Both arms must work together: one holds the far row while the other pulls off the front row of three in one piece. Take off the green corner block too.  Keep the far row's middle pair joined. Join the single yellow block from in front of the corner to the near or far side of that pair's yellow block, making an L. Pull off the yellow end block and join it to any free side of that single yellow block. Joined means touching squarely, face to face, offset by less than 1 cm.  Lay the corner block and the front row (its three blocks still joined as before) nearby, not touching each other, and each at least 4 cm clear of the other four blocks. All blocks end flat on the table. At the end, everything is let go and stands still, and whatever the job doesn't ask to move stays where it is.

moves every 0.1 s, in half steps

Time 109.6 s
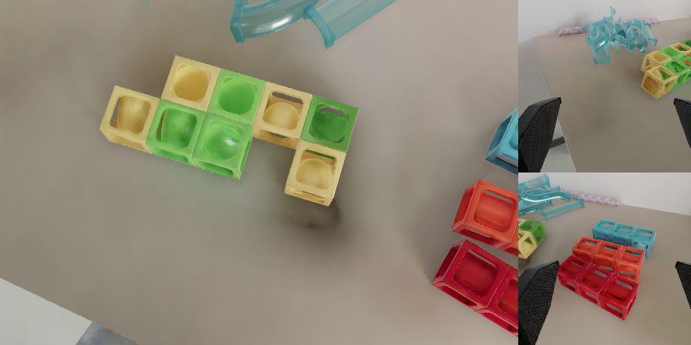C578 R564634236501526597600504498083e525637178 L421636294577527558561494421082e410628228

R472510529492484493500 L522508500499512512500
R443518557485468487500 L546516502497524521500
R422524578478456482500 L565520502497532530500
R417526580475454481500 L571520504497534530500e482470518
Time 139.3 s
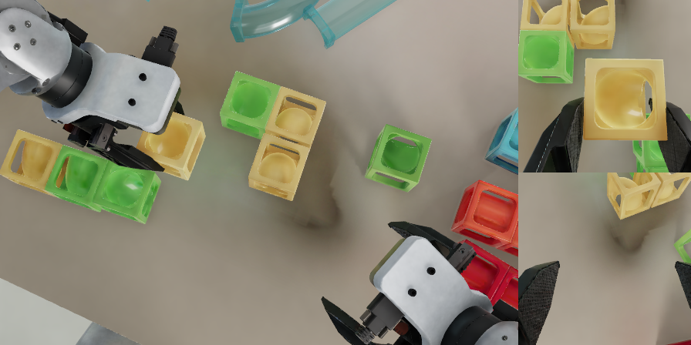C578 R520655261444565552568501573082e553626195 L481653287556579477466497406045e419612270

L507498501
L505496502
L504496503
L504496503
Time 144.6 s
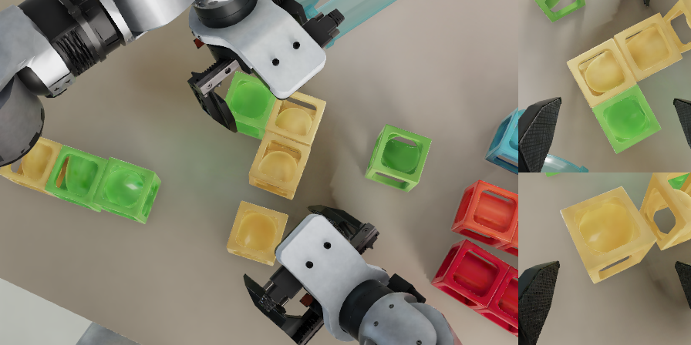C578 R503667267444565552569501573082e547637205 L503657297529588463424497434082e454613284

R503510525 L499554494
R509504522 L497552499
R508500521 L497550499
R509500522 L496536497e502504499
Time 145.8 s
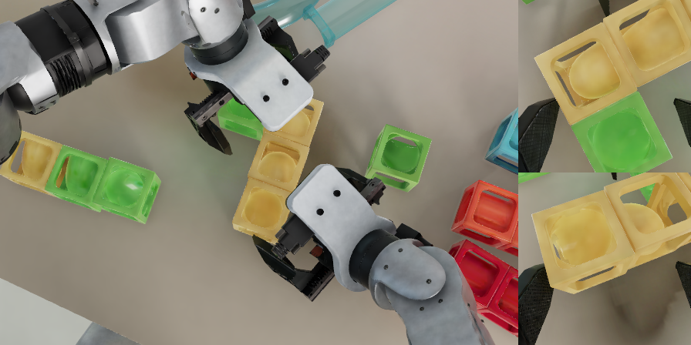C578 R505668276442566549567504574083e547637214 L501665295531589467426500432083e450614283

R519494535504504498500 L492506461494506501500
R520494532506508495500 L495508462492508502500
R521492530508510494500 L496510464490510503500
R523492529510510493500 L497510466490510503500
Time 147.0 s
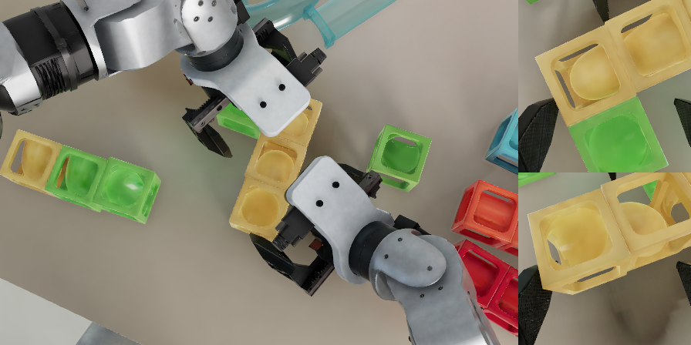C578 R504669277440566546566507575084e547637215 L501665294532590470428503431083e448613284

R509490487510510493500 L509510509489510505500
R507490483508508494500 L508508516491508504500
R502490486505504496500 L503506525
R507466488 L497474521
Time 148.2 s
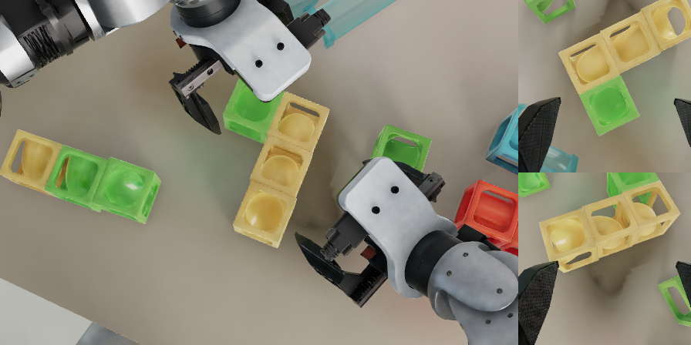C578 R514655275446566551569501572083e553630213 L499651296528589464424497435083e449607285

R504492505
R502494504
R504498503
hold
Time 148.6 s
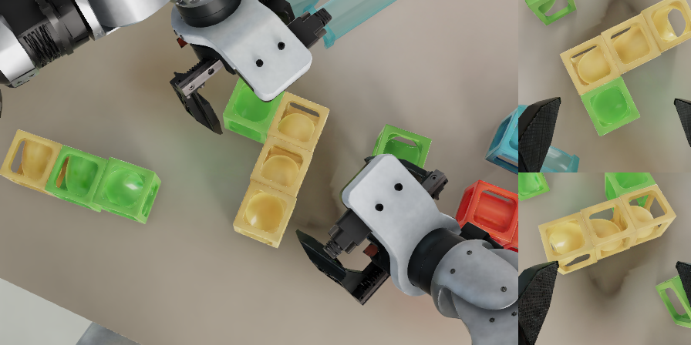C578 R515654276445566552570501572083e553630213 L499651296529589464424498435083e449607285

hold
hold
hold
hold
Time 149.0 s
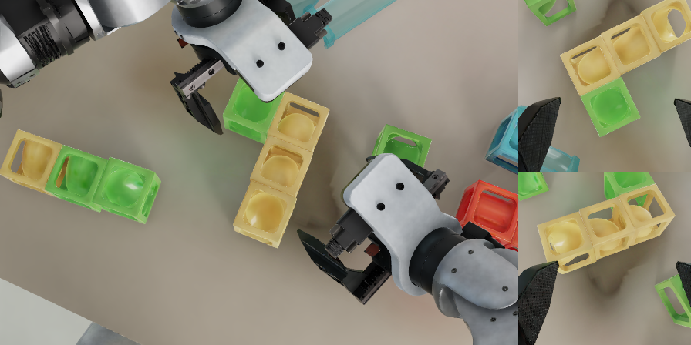C578 R515654276445566552570501572083e553630213 L500651296529589464424498435083e449607285

hold
hold
hold
hold
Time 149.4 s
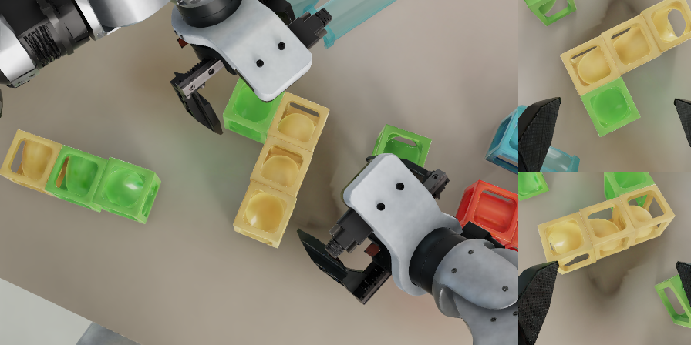C578 R515654276445566552570501572083e553630213 L499651296529589464424498435083e449607285

hold
hold
hold
hold
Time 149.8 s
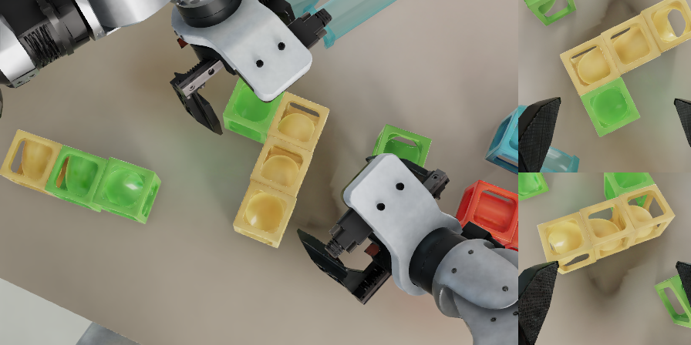C578 R515654276445566552570501572083e553630213 L499651296529589463424498435083e449607285

done
